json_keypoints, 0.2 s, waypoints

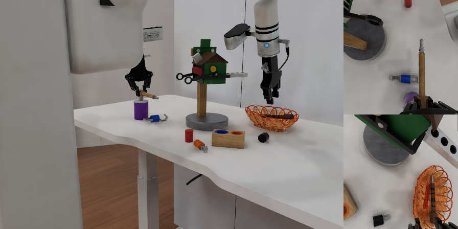R 484 -181 118, 39 5 -92, 92 7 39, 32. L 311 207 105, 10 -5 -99, -96 27 -11, 20. Camera -362 -607 282, 69 68 -24, 70 -71 0
{"right": {"points": [437.4, -187.3, 228.1, 459.7, -183.0, 107.4, 507.8, -179.2, 127.8]}, "left": {"points": [299.8, 212.9, 224.0, 292.3, 212.1, 102.6, 330.3, 201.5, 106.8]}}

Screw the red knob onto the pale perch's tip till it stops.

{"right": {"points": [414.6, -178.4, 229.5, 429.6, -175.4, 107.5, 479.3, -169.1, 125.4]}, "left": {"points": [313.9, 218.3, 242.2, 320.1, 211.9, 122.2, 339.1, 206.2, 125.1]}}
